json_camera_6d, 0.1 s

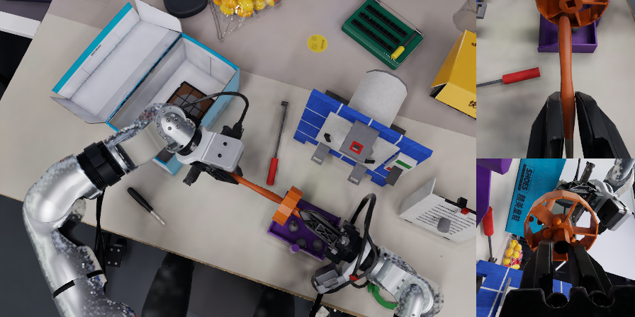R 112 97 710, -83 -53 16, -23 6 -97, 13. L -4 32 730, 63 50 60, -45 86 -24, 12. Camera 807, 0 -28 -96
{"right": {"position": [0.112, 0.097, 0.710], "rotation": [-0.508, 0.844, 0.170, -0.230, 0.058, -0.972], "gripper": 0.013}, "left": {"position": [-0.004, 0.032, 0.730], "rotation": [0.635, 0.119, -0.764, -0.452, 0.859, -0.242], "gripper": 0.012}}

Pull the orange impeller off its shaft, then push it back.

{"right": {"position": [0.112, 0.097, 0.710], "rotation": [-0.508, 0.844, 0.170, -0.228, 0.059, -0.972], "gripper": 0.000}, "left": {"position": [-0.011, 0.029, 0.730], "rotation": [0.634, 0.115, -0.764, -0.450, 0.859, -0.245], "gripper": 0.000}}
